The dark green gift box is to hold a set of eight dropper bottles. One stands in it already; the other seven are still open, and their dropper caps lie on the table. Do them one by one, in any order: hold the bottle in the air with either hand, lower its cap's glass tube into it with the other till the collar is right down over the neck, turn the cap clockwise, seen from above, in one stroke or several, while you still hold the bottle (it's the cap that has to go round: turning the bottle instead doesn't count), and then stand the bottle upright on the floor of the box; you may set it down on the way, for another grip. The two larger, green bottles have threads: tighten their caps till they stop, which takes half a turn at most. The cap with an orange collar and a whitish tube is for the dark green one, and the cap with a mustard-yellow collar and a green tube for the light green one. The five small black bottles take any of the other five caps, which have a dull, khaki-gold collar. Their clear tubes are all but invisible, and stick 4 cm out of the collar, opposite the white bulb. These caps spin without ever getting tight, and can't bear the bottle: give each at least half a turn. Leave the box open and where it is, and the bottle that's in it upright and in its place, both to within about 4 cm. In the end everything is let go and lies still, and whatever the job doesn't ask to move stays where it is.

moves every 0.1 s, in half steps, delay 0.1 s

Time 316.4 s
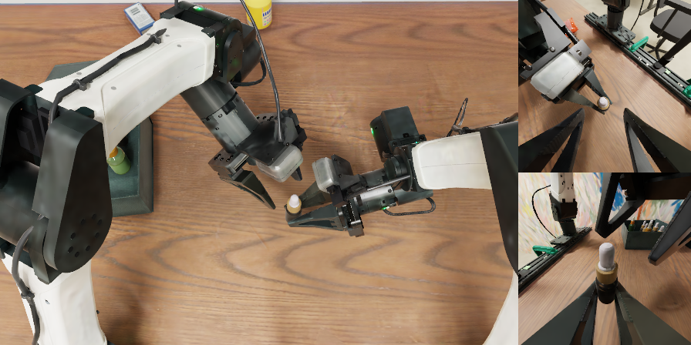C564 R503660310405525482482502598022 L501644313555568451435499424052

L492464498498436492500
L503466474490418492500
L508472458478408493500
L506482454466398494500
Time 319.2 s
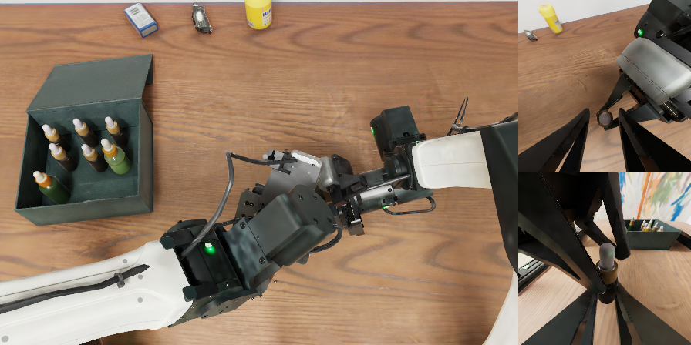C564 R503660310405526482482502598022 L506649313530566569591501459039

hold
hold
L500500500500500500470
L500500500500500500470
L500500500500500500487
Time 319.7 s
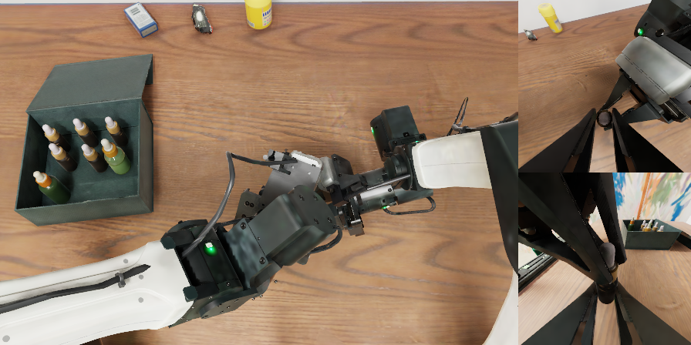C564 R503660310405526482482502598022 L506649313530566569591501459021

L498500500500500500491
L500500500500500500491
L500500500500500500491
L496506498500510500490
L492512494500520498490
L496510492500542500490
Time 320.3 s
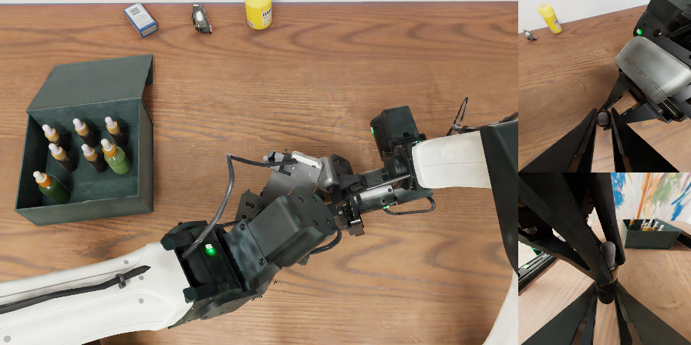C564 R503661310405527482482502598022 L506650313533565569590500457019

R498494498 L500508490498558502490
R498494498 L502506490498570504490
R498494498 L504504490498576506490
R498494498 L508502492500578506490
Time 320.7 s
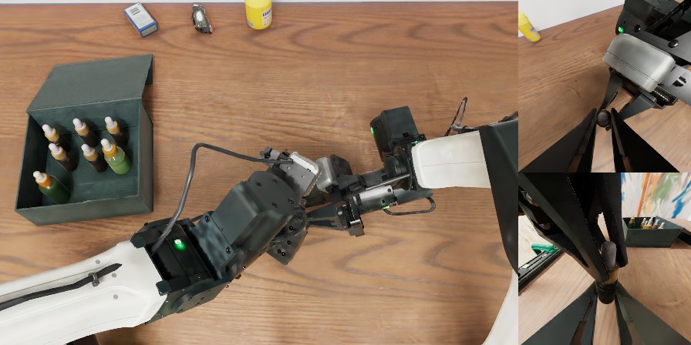C564 R503661311405527482483503598022 L507650313552565556574499433019

R498494498 L510500494502580504490
R498492496 L510498492504580504490
R498492496 L510496494504582502490
R498492496 L508496494506582502490
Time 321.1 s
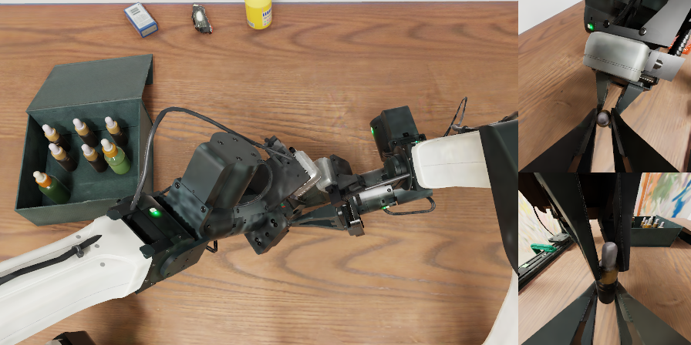C564 R503661311405528483483503598022 L507651312567567532545498411019

R498492496 L508496492506582498490
R498492496 L506496494508580496490
R498492496 L506496494508580494490
R500494496 L506496494510580494490
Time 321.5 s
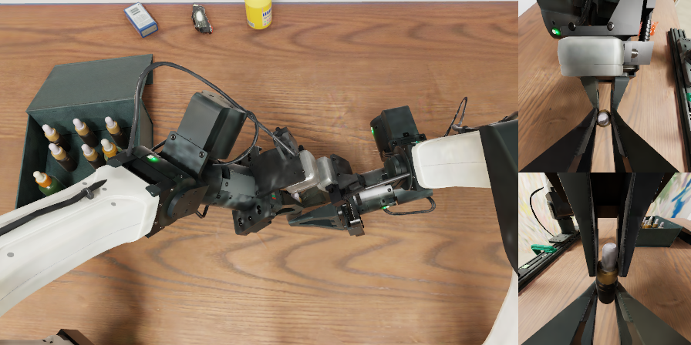C564 R503661310405527483483504598022 L508650311574568503508496400019

R500494498 L504498496510580492490
R500496502 L504500498512578489490
L502502502511578487490
L504502500513578487490
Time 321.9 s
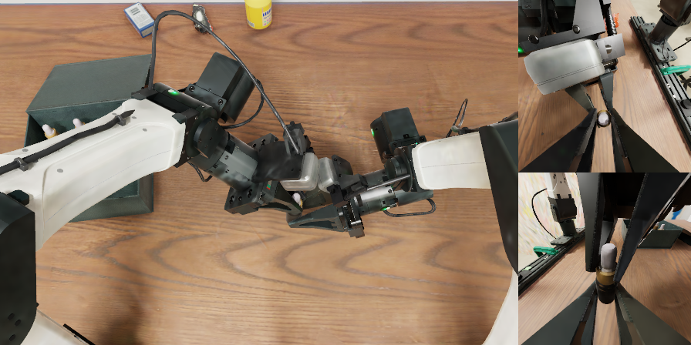C564 R503660310405525482482504598022 L508650310569567472469493405019

L506504496513578487490
L506504496513566487490
R500504504 L504504498513554487490
R500504504 L504500502514536489524
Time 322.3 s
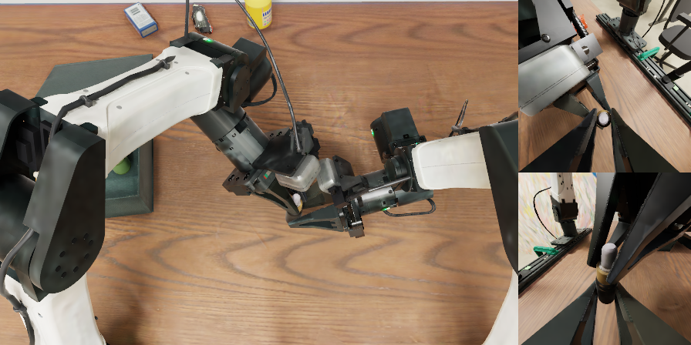C564 R503660310405524482482502598022 L507649309559566453443493418019

R500504504 L504496504512522491524
R500504504 L503492512510510492515
R500506504 L501484522508504490500
R500506504 L497470526506502490505
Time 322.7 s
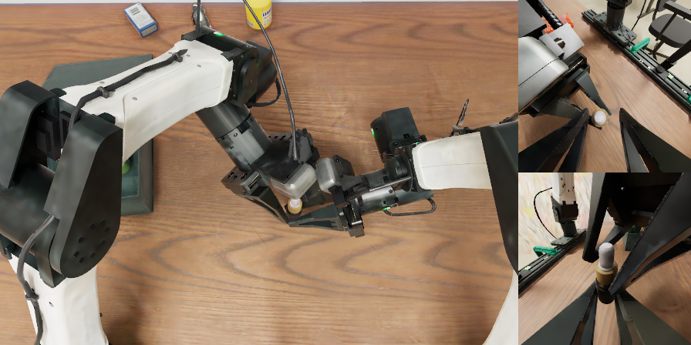C564 R503659310405524482482501598022 L506650308553567449433496426041

R502508504498502494490 L495458528504500490505
R502508504 L490444537506500490500
R500506502 L486436541505500488500
R500506500 L490448533505500488500
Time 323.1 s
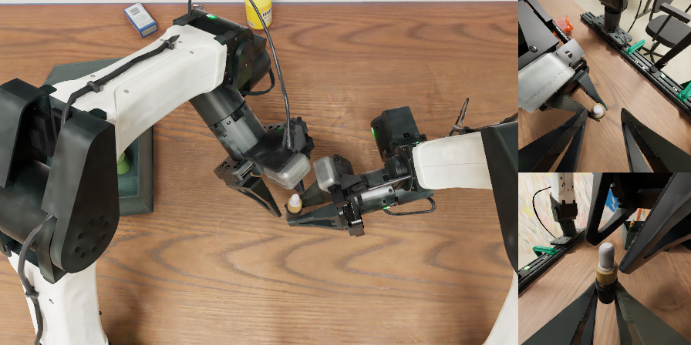C564 R503660310405525482482502598022 L503644310552567447433494426045

L497464524505500486500
L503478514503502488500
L507482514503500488500
L509484516504500490500
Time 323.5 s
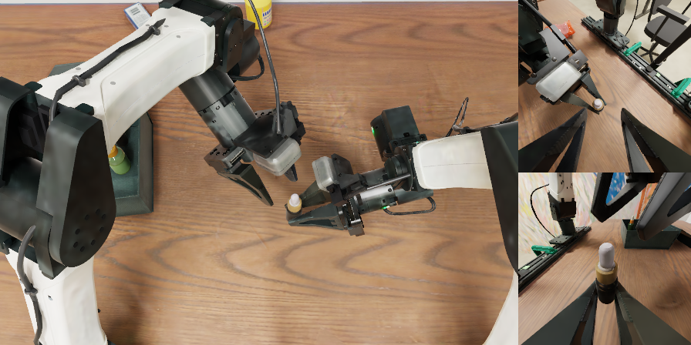C564 R503660311405526483483502598022 L501641311552567447432495427045

L509486516504498490500
L509486516504498490500
L509486514502498490500
L509486512502498490500
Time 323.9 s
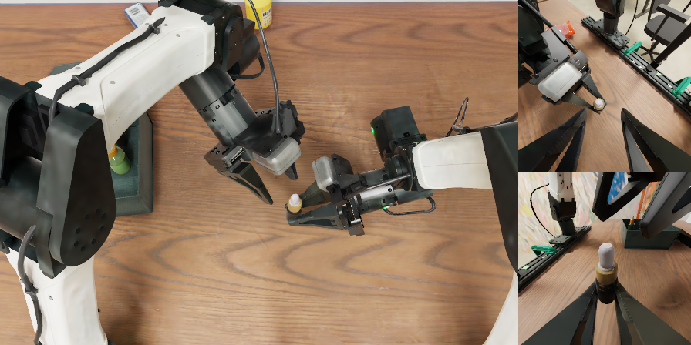C564 R503660311405526483483502598022 L501641312552568448432497427046

L506488506500498492500
L506490502498498494500
L506494500
L504496502
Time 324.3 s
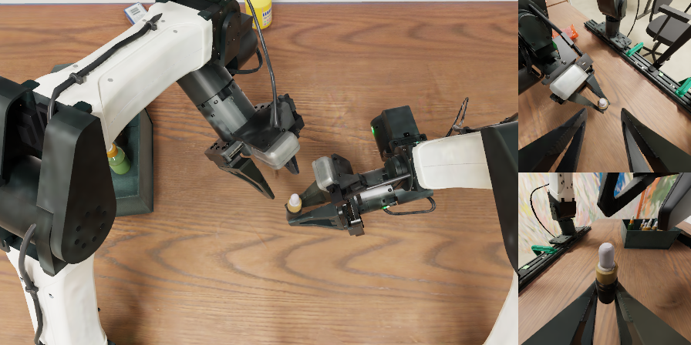C564 R503660311405526483483502598022 L502639313555566448432499427046

L502500500
hold
hold
hold
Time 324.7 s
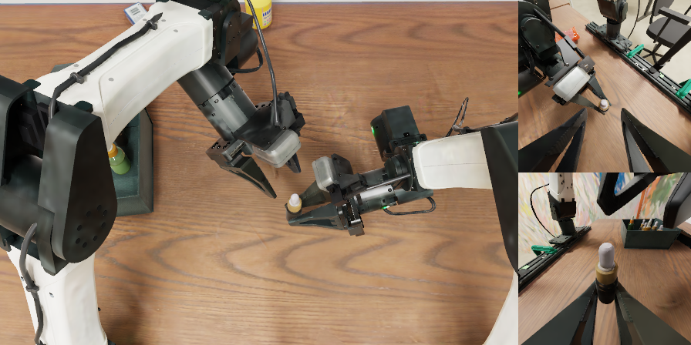C564 R503660311405526483483502598022 L503639313555565448432499426046

R500510498500506500490
R500520500500514500490
R502528492488520499490
R503534488474524495490
R503542488468524494490
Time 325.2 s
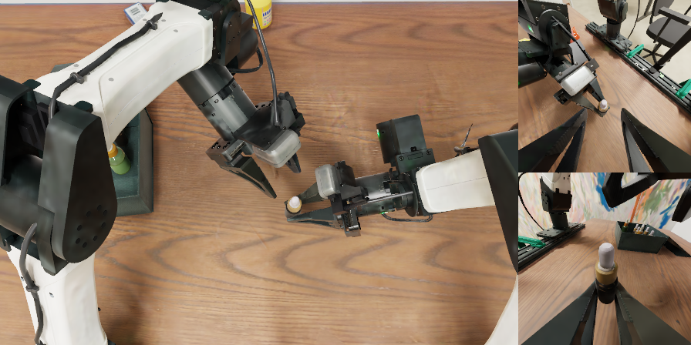C564 R503663312403524493490488599022 L503639313555565448432499426046

R502548490468526494490
R500566490468522494490
R501584484464518492490
R501582486466512492490
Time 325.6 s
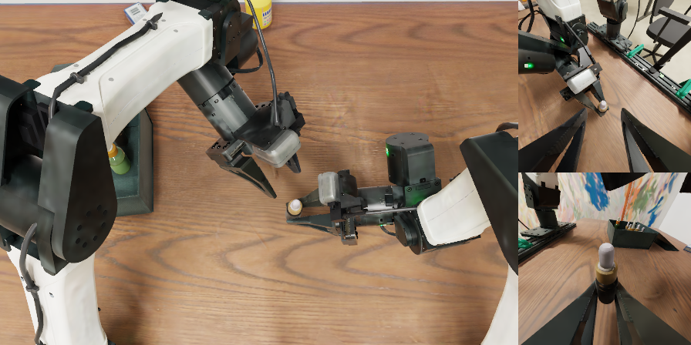C564 R503668312403523503501492600022 L503639313555565448432499426046

R499570488476508491490
R500556490482504493490
R498548490488502495490
R498536494492502496490 L498502500500492504511
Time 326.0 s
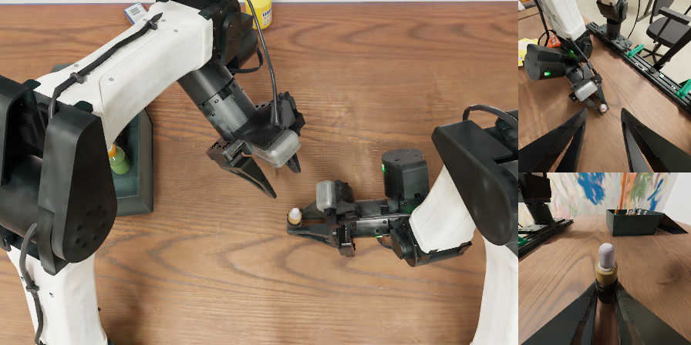C564 R503675312403525503503499600022 L503639313555565448432499426046

R498528494492502496490 L498506500498482508511
R498522494492500496490 L498508498495464514505
R498522494492500496490 L498500494493450520500
R498520494492500496490 L496490492491436526500
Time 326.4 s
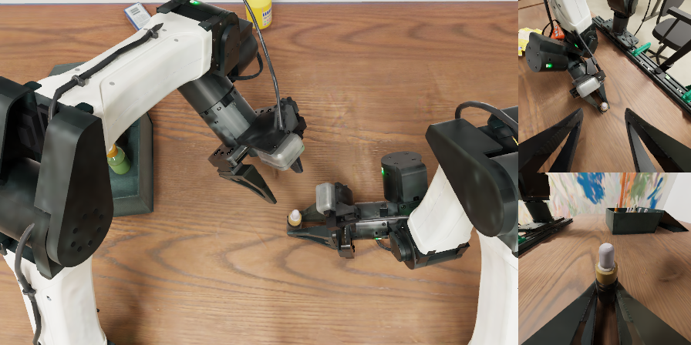C564 R503676312403525504504499600022 L503644314559567455443496418056

R498520494492500496490 L494492492488424533500
R498514496494500496529 L492502492482418537500
R498504500498500496529 L493508488478414539500
R498498500498500498517 L494512490478412539500
